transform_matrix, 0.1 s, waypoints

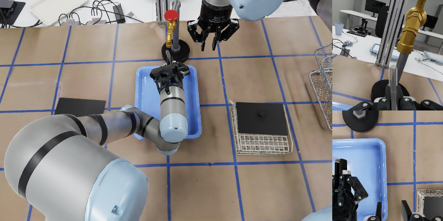R 608 -135 302, 0 0 -100, 0 -100 0, 30. L 659 -21 168, 96 1 -27, 8 -96 26, 10. Camera 176 -17 806, 41 2 -91, -2 -100 -3
right matrix: 1.000 0.000 0.004 0.608 0.000 -1.000 0.003 -0.135 0.004 -0.003 -1.000 0.302; gripper: 0.030
left matrix: 0.254 0.082 0.964 0.659 0.270 -0.963 0.011 -0.021 0.929 0.257 -0.267 0.168; gripper: 0.010

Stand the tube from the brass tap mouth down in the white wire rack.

right matrix: 1.000 0.000 0.000 0.605 0.000 -1.000 0.002 -0.054 0.000 -0.002 -1.000 0.286
left matrix: 0.132 0.030 0.991 0.609 0.137 -0.991 0.011 -0.033 0.982 0.134 -0.135 0.184; gripper: 0.000
